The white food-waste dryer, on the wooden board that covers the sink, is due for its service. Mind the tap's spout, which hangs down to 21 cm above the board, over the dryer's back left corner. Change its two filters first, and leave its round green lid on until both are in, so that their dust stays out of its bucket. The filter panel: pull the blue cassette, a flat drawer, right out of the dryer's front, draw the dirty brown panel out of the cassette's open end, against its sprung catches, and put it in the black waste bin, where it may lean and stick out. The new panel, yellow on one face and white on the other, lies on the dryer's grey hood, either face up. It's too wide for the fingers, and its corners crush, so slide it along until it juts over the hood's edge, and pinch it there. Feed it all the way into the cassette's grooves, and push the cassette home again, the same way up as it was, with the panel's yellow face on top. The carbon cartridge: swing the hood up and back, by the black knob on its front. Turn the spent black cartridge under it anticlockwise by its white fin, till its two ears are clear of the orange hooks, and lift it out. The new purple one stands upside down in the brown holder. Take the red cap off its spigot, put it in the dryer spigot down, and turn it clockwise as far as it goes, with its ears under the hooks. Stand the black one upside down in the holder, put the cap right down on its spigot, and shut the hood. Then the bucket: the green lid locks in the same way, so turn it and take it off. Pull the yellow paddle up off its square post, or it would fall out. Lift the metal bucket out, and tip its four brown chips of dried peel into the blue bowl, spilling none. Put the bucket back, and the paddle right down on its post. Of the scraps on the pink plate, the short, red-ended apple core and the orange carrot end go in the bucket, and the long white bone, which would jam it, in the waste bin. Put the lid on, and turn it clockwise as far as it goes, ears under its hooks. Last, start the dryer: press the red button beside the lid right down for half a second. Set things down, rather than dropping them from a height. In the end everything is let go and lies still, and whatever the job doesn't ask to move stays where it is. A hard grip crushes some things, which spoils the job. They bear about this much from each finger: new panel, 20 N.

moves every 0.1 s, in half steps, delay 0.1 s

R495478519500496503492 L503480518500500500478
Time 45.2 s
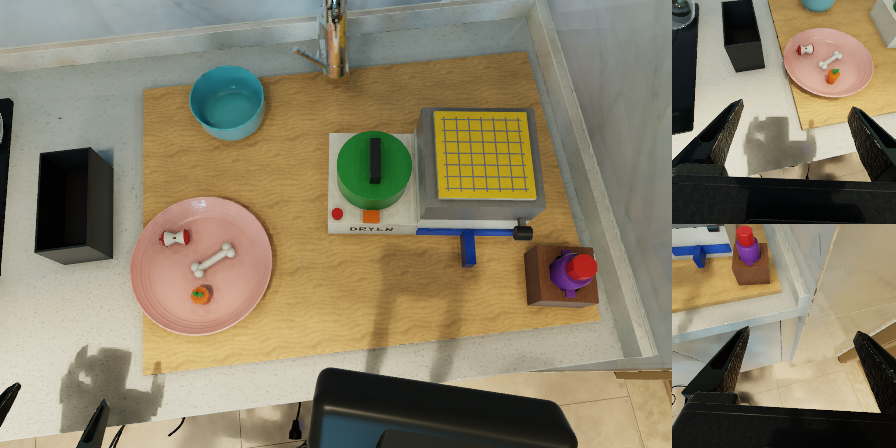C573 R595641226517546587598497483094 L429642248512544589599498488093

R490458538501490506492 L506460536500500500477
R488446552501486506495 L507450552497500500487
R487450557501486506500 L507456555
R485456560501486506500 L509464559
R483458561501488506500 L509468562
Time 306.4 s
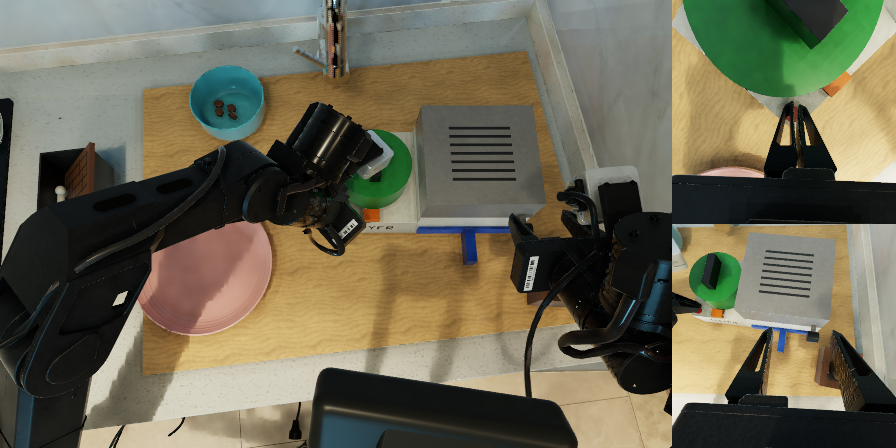C573 R556627293493565576600500508050 L504662307530592525565500424005

L489444494504500495529
L489430494512500489509
L483422489518500481500
L480420484519500477500
L474422481520498475500
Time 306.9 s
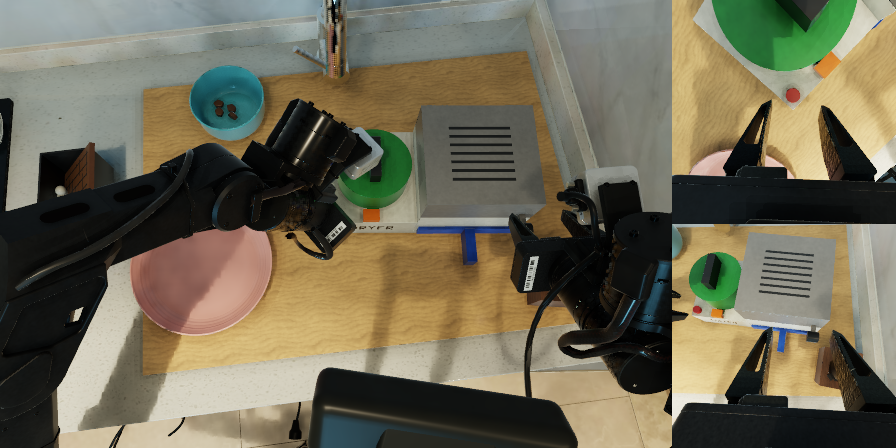C573 R556627293493565576600500508050 L500652304535589529565500424039

L474420481520498475500
L482442488513500485500
L493464496506500492500
L502480501504500495500
L504488501
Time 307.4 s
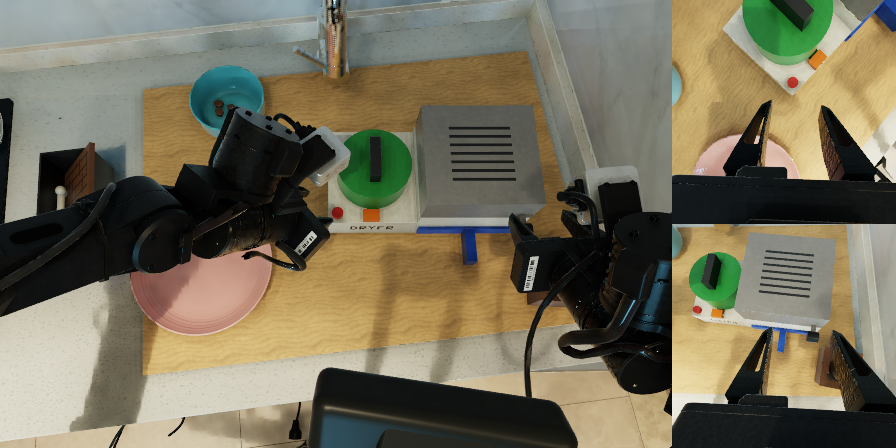C573 R556627293493565576600500508050 L496643301543582537565500424039

L503488500
L503488500
L502492501
L502494501
L502496501
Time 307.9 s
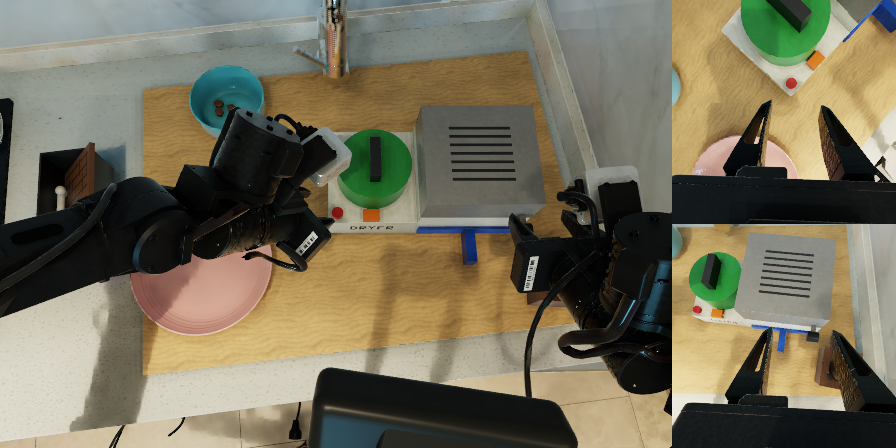C573 R556627293493565576600500508050 L497643301544582536565499424039

hold
hold
hold
hold
hold
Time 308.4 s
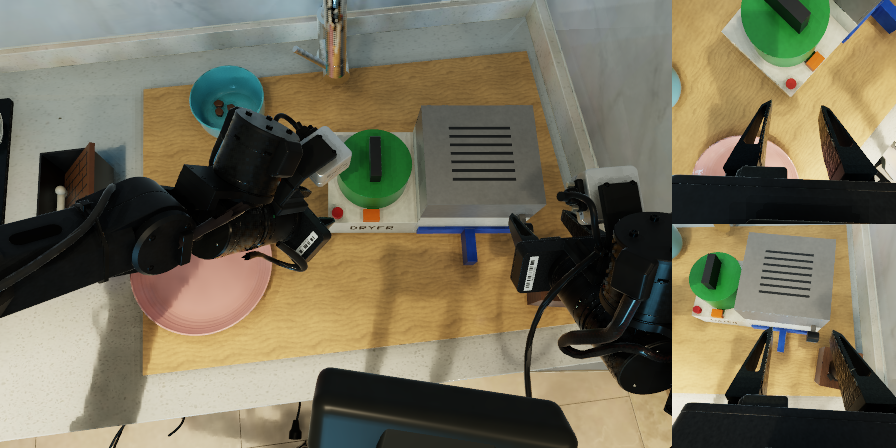C573 R556627293493565576600500508050 L497643301544582537565499424039

hold
hold
hold
hold
hold
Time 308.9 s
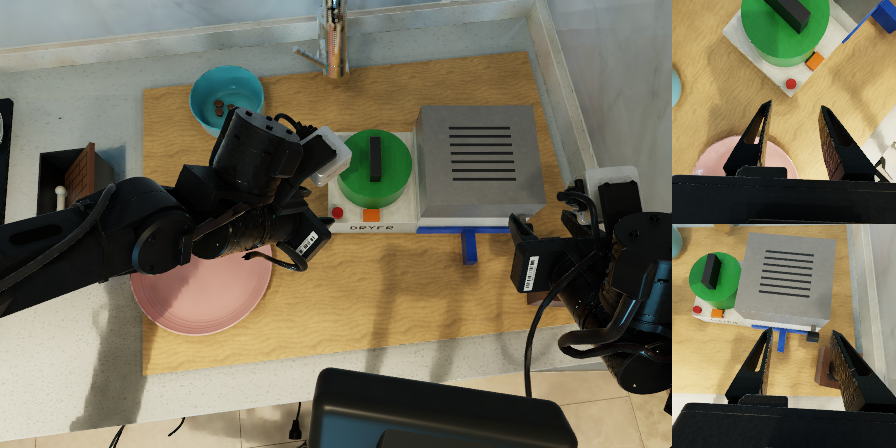C573 R556627293493565576600500508050 L497643301544582537565499424039

done
